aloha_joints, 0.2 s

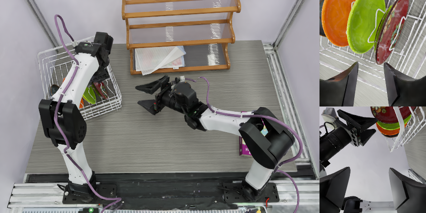R joints 44 99 55 33 -12 102, 320 99 211, 55 82 -19, -32 0 -95, 65. L joints -11 111 106 -69 -34 -41, 409 300 180, 33 49 -80, 62 -76 -21, 42. Camera -154 5 958, 49 3 -87, 0 -100 -4
[-0.189, 1.939, 1.856, -1.208, -0.586, -0.724, 0.46, 0.764, 1.736, 0.955, 0.582, -0.208, 1.788, 0.71]

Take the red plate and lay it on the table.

[-0.136, 1.974, 1.784, -1.079, -0.549, -0.654, 0.46, 0.764, 1.736, 0.955, 0.582, -0.208, 1.788, 0.71]
